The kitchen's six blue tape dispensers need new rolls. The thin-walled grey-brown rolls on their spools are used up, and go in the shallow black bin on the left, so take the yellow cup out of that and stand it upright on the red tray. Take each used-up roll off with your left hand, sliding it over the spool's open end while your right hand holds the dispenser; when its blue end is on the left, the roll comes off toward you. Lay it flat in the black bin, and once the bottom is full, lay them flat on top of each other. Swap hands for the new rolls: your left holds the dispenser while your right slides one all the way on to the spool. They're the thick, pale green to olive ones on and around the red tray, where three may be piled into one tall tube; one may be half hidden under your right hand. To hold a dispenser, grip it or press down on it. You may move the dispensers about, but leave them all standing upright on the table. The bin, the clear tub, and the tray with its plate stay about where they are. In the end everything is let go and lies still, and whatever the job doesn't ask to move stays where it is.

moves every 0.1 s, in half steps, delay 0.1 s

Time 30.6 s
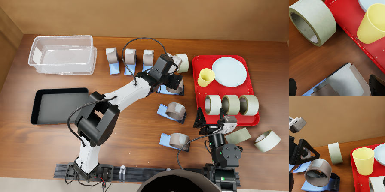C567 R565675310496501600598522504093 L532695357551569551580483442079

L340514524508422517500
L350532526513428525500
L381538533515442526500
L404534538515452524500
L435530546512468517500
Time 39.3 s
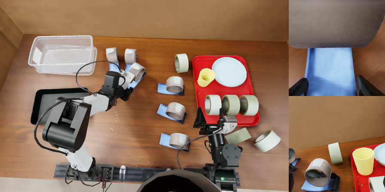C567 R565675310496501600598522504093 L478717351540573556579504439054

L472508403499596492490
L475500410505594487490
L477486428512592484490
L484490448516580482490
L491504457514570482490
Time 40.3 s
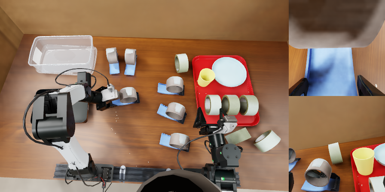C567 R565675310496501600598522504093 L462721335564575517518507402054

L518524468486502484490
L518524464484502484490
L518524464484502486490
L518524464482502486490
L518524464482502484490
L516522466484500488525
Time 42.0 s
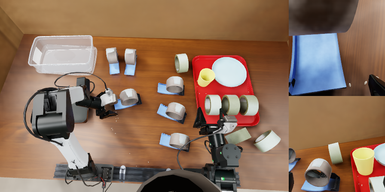C567 R565675310496501600598522504093 L462723326570571507519491402078

R473508513481484492500 L465412530526504513500
R445516527460468485500 L473416527524502519500
R412520541443450477500 L498410518523492542500
R391512548440436473500 L516404512521480558500
R383520552441428475500 L539404493517448554500
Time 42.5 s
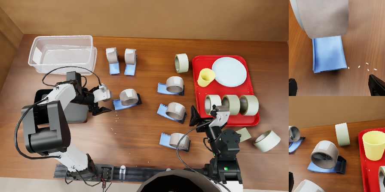C567 R558679314482528594597518513093 L458707328563577514519502402078

R380522555445424480500 L546420478513414543500
R374524554446422488460 L538444477510392519515
R370522554447422494460 L529454488512380503515
R366526557448424504460 L514466500517376488507
R362526559449426510460 L509468509524376479500
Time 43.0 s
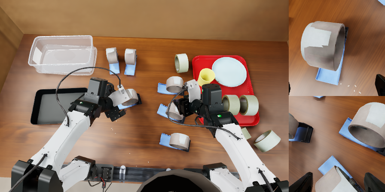C567 R536689326453572551586524545048 L474693322536582545553522418092

R364536557448434518460 L502468518531378470500
R366540555451440524478 L499464522536380465500
R384542542461454529500 L493468525542384463500
R401542530472466532500 L489470528548386462500
R425540509481478528500 L483486526546396464500
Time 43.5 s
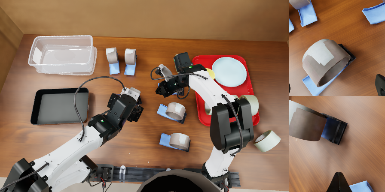C567 R513700338437578501564551557000 L484690323514567573592518466092

R437540500487486526500 L479488525550406466500
R451528494494492519500 L473496523547424472500
R461518493497494510500 L472506521540440479500
R474512487495496507500 L468506516527460489500
R482516484493498505500 L469504510518476498500
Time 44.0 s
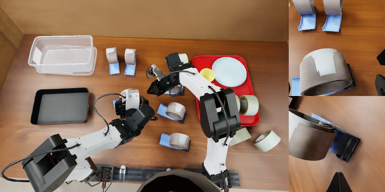C567 R504705340430571495555558560000 L486695327490550586599504510092

R488516487491500505500 L475490507512486501500
R490516483490500503500 L482486504510488503500
R492516483490498503500 L484484504510490501500
R492516483490498503500 L484482504510490501500
R492514487492498503500 L484482504510490503500
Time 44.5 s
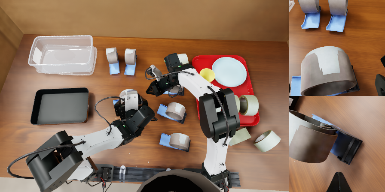C567 R503705340429571495554559560000 L485697328487548587599502513092

R495514489492498501500 L487482506510490501500
R497510492 L489482505510490501500
R500504496 L490488503506492501500
L494490503504496500500
L500494502
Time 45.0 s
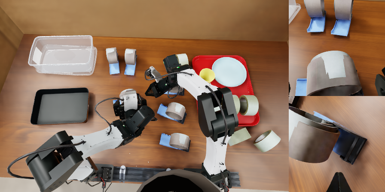C567 R503707338429570492553561559000 L483695328483545588598503517092

L502496500
L502496500
L502496500
L502496500
L502496500
L502496500
hold
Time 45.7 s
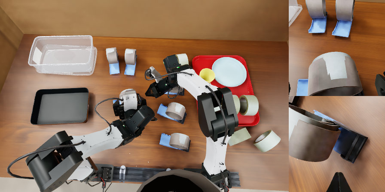C567 R503707338429570491553561558000 L483695328483544588598503518092

hold
hold
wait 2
L501520508500488498500
L502538514500476496500
R474524503502494500500 L498550518500478498500
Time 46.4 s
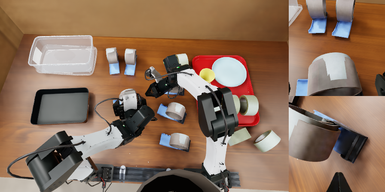C567 R503707338429570491553561558000 L483696329481545587598502520092

R448550504502486500500 L494546519504484498500
R438564506502482500500 L494540519504490498500
R443560509502482502500 L488548516500494504500
R467546514506490503500 L485554512499496506500
R486538518511494505500 L483560506495498511500
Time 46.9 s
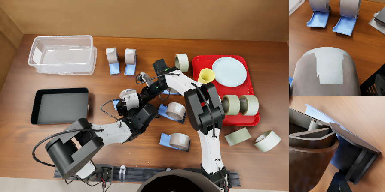C567 R494719337431570482549563560000 L484704333477543587596496527092

R497532512509498505500 L482554502494500513500
R501532506506498503500 L484546500491500511500
R504530500 L488534497493500509500
R507530493 L491526495493502509500
R507524493 L493524495495502507500
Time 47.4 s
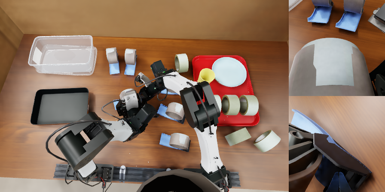C567 R492724339430570485547561563000 L483709334475543587596497529092

R507518493 L493522495495502507500
R507518493 L491524495493502509500
R507518493 L491524495493502509500
R507518493 L493520495495502507500
R507518493 L496510497
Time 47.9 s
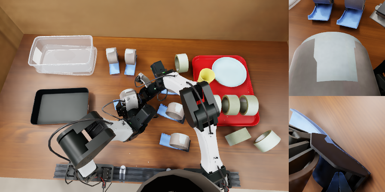C567 R492724339430569485547561564000 L482711334475544586596500528092

R509518493 L498504500
R511516495
R511516495
R509516495497500494500
R507516495497500494500
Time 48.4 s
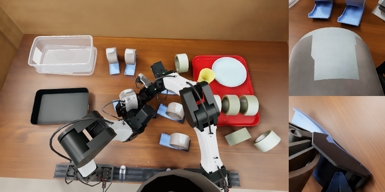C567 R491724339428568485544562565000 L482712334475544586596501528092

R508516497497502494500
R510516497497502492500 L500500500500500500460
R508516497497502492500 L500500500500500500460
R508516497497502494500 L500500500500500500460
R508514497497502494500 L500500500500500500460
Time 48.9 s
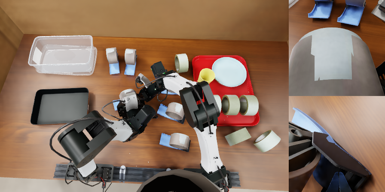C567 R491724339428568484544562565000 L482712334475544586596501528080

R508514497497502494500 L500500500500500500460
R507514495497502494500 L500500500500500500460
R507514495497502494500 L509492477
R507514495497502494500 L517486454
R508514497497502494500 L522482435
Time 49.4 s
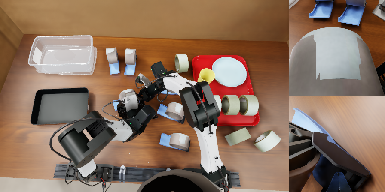C567 R491724339428567484544562565000 L482712332474545586596503528080

R508514499497502492500 L529482428505498491490
R508514499499502492500 L525470437505498489490
R508514501499502492500 L522456447506498485490
R508514503499502492500 L510438450498504486490
R508514503499502492500 L508420453492510485490
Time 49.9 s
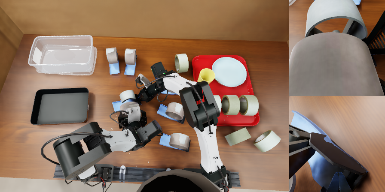C567 R491724338427567483543563565000 L482711317472549583596514524080

R499488508502502498500 L479420456472514489490
R492462513504500502500 L453434457455518497490
R496446515 L414446474438516507490
R496430519506500501500 L384452490426514517490
R507402527510502503500 L374460507420512518490
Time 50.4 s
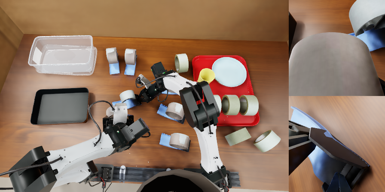C567 R492724336430568481545564562000 L466699308470569566595526517080

R516376534517502506500 L377466517417514516490
R520352548527502507500 L380470523418520508490
R518334562535502506500 L378474525420524502490
R530326583545508492500 L374472523424530491490
R548328593550514478500 L370472526427532483490
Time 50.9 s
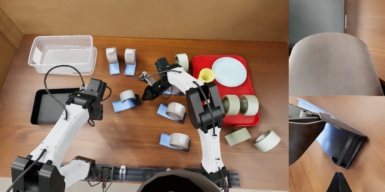C567 R499715336436574479552561559000 L433693310460590514591540504080

R580338609550528468500 L368472526434536472490
R605350620548538464500 L366476528441538465490
R622364622544548462540 L374490525451538460490
R629374617540554463540 L380502525457536459490
R630382609536558465540 L414530521464532466490
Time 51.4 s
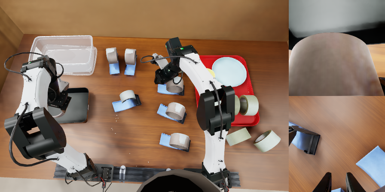C567 R518699353458591503575533557028 L402690313477593472596518480080

R631392603534560468533 L440550519473528473490
R631410597531560470523 L475558511482520484490
R628432589527560473507 L493556511491514491490
R604458576522552479500 L499536510500508498490
R582470565520544485500 L506526499
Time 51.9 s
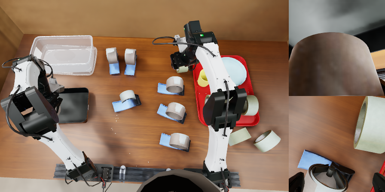C567 R544689370487596526595505530071 L391701316486590460594500467080

R546478551519530494500 L508514497
R522482548520520500500 L508506497
R504478536517512504500 L506502499
R497482525513508506500 L504502500
R496478519511506507500 L504500502
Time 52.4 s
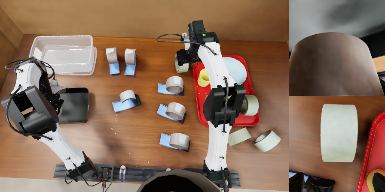C567 R552694377497595531598497517071 L391704315487590459594499466080

R496470515511504507500 L504500502
R497466512511504507500
R495466513511504507500
R495466513511504507500
R495464513511504507500
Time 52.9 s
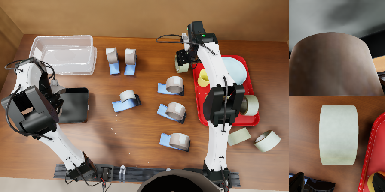C567 R552695378497595531598497517071 L391704315487590459594499466080

R497466510509504507500
R497466508509504505500
R499466508509502505500
R497468508509500505500
R497468508508500503500
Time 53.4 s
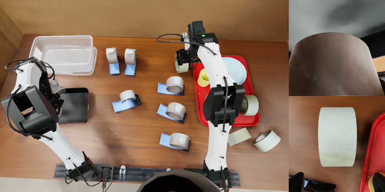C567 R552695378497595532599498515071 L391704315487590459594498466080

R497470506508500503500
R497472504506500501500
R498482502
R498494500
R500506496
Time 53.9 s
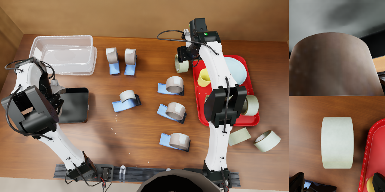C567 R552690380496593536599499515071 L391704315487590459594498466080

R500508496
R500508496
R500508496
R498506498
R498506498
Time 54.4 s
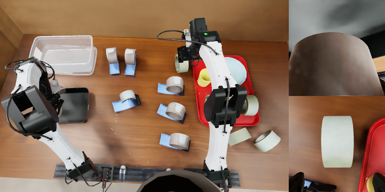C567 R552690379496593536599499515071 L391704315487590459594498466080

R498506498
R500506500
R500506500
R500506500
R500506500
R500506500
R497528508500498500500 L500520502
R496552515 L502540502
R496566515 L505550495
R498582502490496499500 L507548489
R498584500488496497500 L505542491
R496582502488496499500 L503540492
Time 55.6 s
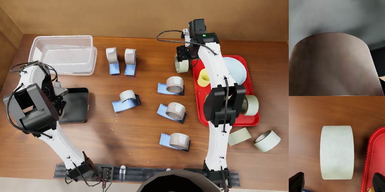C567 R551693383495592540599499514071 L391711316486590460594499466080

R496574500490498499500 L503532492
R498564498490498499500 L505524489
R499552494492496499500 L503514492
R499546492492496499500 L503506492
R499544492492496499500 L503504492
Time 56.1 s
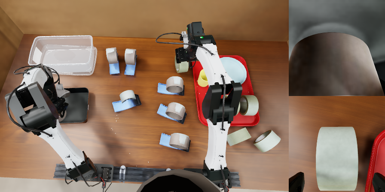C567 R551699385495592539599499515071 L391716316486590459594499466080

R499544490492498499500 L503504492
R499544490492498499500 L503504494
R499544488490498499500 L503502494
R499534490492498499500 L502502496
R499522494494498499500
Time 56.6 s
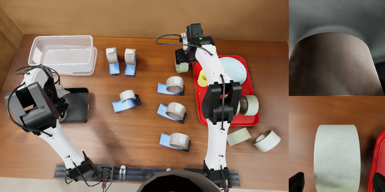C567 R551702384496593537599499515071 L392717315486590459594498466080

R500510496
hold
hold
hold
R500500500500498500460 L500500498500500500514
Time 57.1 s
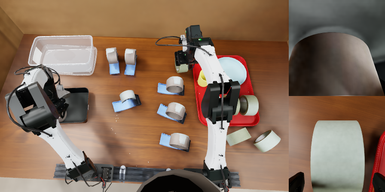C567 R551704384496594535599499515071 L392717315487590459594498466080

R500498500500500500460 L500500498500500500514
R500498500500500500460 L500500500500500500512
R500498500500500500460
R500498500500500500460
R500498500500500500460
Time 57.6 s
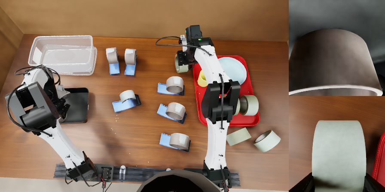C567 R551704384496594535599499516047 L392717315487590458594498466092

R500468500 L498470500
R500438500 L500442500
R495412507506498501490 L497420506
R488394518515494504490 L490408517511500505500
R456386505519476510490 L492396519517500506500
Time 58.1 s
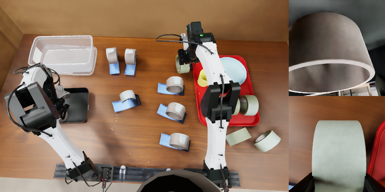C567 R551698381496595530599499516048 L393712313489588454594494466092

R429386493522460515490 L496388519521502504500
R392382459523434521490 L518394518535508494500
R367352436529416527490 L540406517550516484500
R367352401527404525490 L585426520558536467500
R376372378523398519490 L621448521559554453500
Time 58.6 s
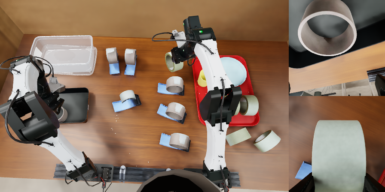C567 R537685375477593530589507546048 L395695314488594469592499461092

R396418354510398515490 L642476527556568445486
R407450346504402514490 L653494532553578441486
R416466343502404514490 L653500530554580443493
R420466342502406518490 L650500528556582445500
R421468344505408522490 L648498526560578446500
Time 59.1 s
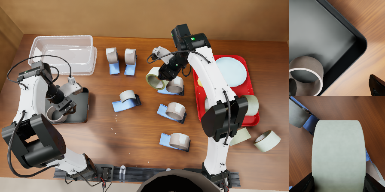C567 R519678346459591504546516587048 L418695318511599501568493427079

R419470349505410526490 L644498525562576444500
R414488369511416527490 L633510520557564435500
R410504386514420529490 L623522519551554425500
R406526427525432527490 L603532516536536419500
R404542459535444526490 L586540512520522415500
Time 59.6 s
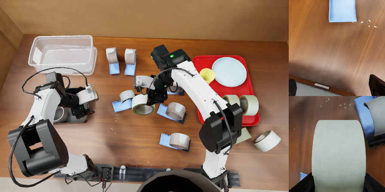C567 R502683320456587479491519598048 L439704323548586520534503406079

R428542489535464520490 L572530511514512434500
R454540502530482512490 L567516518516506452500
R483542510517494508490 L555496518515502472500
R499546506508500503490 L544490511508500481500
R502532502 L531486504502500486500
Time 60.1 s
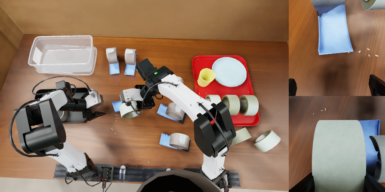C567 R490696320451586485471500596048 L450714325571568521527501404079

R502522504 L521484504501498488500
R500510504 L517482504503498488500
R498506502 L515482504503500490500
L514482502505500489500
L514482502505500489500
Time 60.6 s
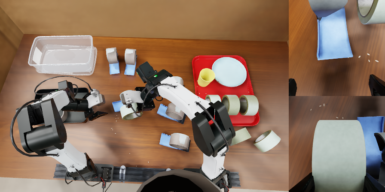C567 R490700320451586486471500596048 L451715325571567521528500404079

L510484503503500492500
L508488503503500494500
L504490503
R500496500 L500492502
R500494500 L498496502
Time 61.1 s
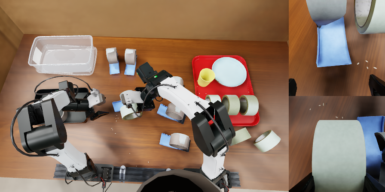C567 R490701320451586486471499596048 L453713325574563521528499404079

R498494500 L498496502
R498494500 L498498502
R498494500
R500494500
R500494500
R500494500
R500494500
R500494500
R500494500
R500494500
R500494500
R500494500
R500494500
R500494500
R500496500
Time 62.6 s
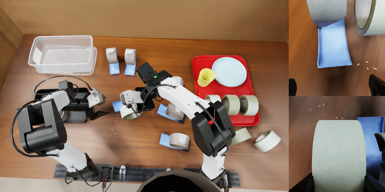C567 R490700320451586486471499596048 L453713325575563522528500404079

hold
hold
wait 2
L517520504500496500500
L533540508502492500500
L546550496494490497500
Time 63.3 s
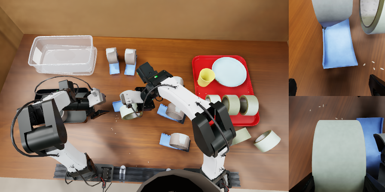C567 R490700320451586486471499596048 L454714328573563525528506404079

L547550486483488494500
L541546489481490494500
L537546489479492494500
L529544486479494494500
L520540485481496496500
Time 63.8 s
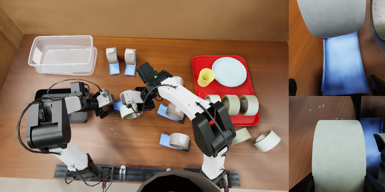C567 R490700320451586486471499596048 L462720330573562529531508405079

L510532485484496498500
L506528483486498498500
L504526483488498499500
L504524483490498499500
L504524483490498499500
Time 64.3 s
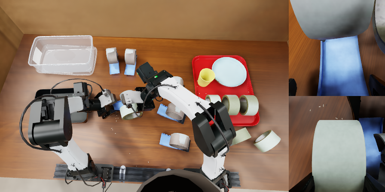C567 R490700320451586486471499596048 L464721330573562528532505406079

L504524481490500499500
L502518486492500499500
L501510492
L502504496498500500460
L502502498498500500460
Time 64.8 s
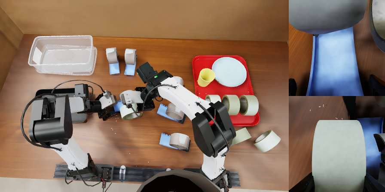C567 R490700320451586486471499596048 L464724329573563526533501406068

L500502498498500500460
L500502500500500500460
L500502500500500500460
L500502500500500500460
hold
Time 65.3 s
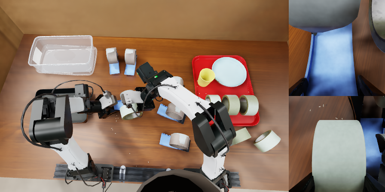C567 R490700320451586486471499596048 L464724328573563526533501406054

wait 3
R500496518
R498494536498502500490
R497492541
R488500538
R490510519
R489512511
R491512509
